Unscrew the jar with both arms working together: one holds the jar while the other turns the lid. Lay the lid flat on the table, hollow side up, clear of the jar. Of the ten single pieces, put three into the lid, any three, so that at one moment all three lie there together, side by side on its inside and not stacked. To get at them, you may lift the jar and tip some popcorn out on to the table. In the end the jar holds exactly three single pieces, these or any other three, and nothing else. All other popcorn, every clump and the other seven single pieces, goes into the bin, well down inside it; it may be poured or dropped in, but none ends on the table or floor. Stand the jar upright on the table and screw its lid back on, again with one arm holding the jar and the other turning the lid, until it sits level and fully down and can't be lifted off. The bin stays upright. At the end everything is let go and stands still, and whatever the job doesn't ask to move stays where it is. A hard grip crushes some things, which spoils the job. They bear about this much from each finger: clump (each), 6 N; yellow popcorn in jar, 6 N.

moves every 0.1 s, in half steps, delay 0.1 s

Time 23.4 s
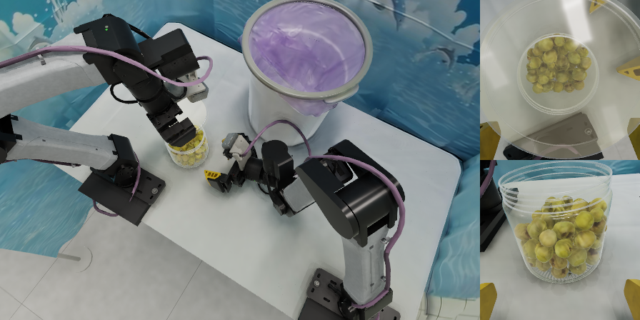C566 R486676329413526541544504590094 L464647336513599507557498418093

R547430454491506493500 L514492480494534490500
R550444454485508490500 L519488482497536483500
R552456450478510487500 L525484483497536479500
R553462448476512487500 L528484484498536478500
R554470447473514486500 L531482486497536476500
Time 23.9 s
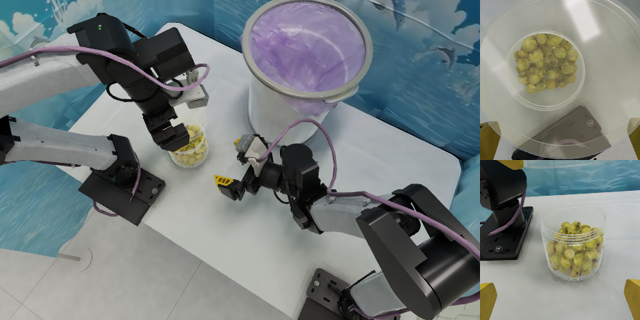C566 R494658320414526543546505589094 L465645334519598501540494409093

R556476446471514487500 L534482487497538476500
R556478446470514488500 L537482487496538474500
R556478446469514491500 L537482487498538473500
R556476446468514493500 L537480485498538473500
R553474448469512500500 L537478485500538472500
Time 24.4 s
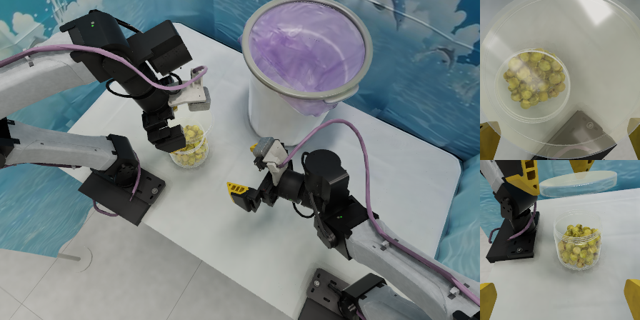C566 R503645310417530546551510585094 L468643332528596495521489403093

R551468449472512503500 L537478485500538472500
R545460450475510508500 L536478486498538473500
R540448450479508515500 L537478485497538472500
R535434453482508520500 L537476485497538472500
R534426456484508524500 L539478484497540472500
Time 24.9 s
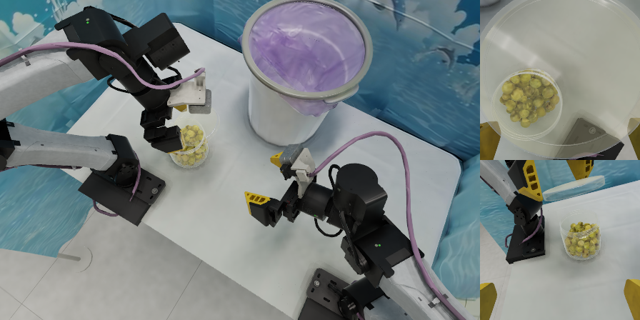C566 R512635302418528550556521580094 L471640330537592488501487401093

R531418458487506529500 L539476484499540470500
R531416458489506532500 L538476482499540470500
R526420461491504531500 L538476482497538472500
R526414461492504533500 L539476484497540472500
R528412460493504535500 L539476484496540470500
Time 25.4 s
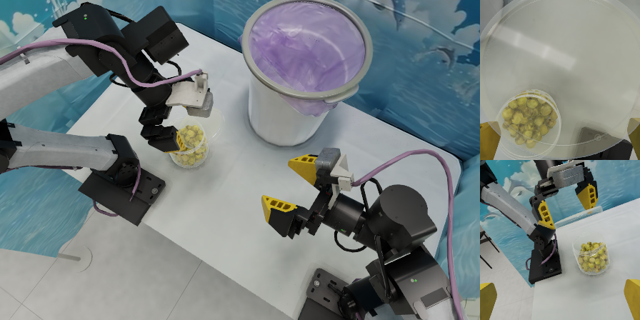C566 R517620295416512553554533577094 L475637328544588480479488403093

R528414460494506534500 L536476483497538472500
R518438468495502524500 L539474479497544467500
R509462480495500515500 L542470477496548465500
R506482490494500506500 L546468475495550461500
R505484492 L547466474494552459500
